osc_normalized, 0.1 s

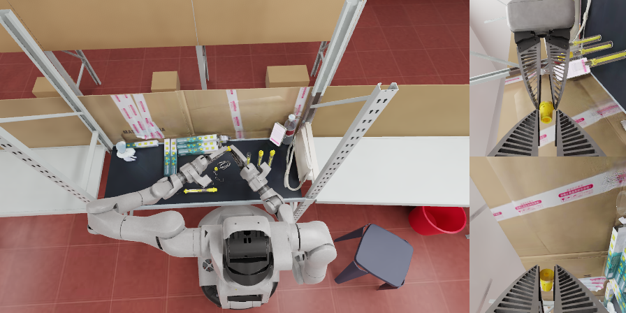R 508 22 233, 80 57 20, 10 20 -98, 22. L 502 60 238, 60 -80 -7, 17 21 -96, 26. Camera -173 45 1453, 46 -2 -89, -5 -100 0

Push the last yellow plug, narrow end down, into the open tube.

[0.000, 0.000, 0.000, 0.000, 0.000, 0.000, 0.74, -0.008, 0.005, 0.004, 0.000, 0.000, 0.000, 0.53]
